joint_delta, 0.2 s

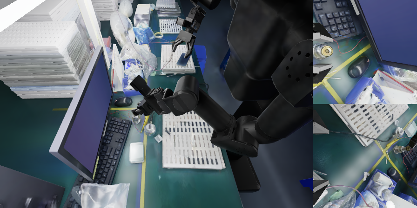R joints -72 -129 106 -155 -50 29 16, 188 -308 203, 38 37 -85, 71 -71 0, 81. L joints -1 1 -29 -126 -21 78 -22, 419 10 122, 58 -38 -72, -54 -84 0, 42. Camera 334 431 681, -1 -62 -78, -100 3 -1

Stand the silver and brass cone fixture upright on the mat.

R500500500500500500500501 L518500512496553482566499
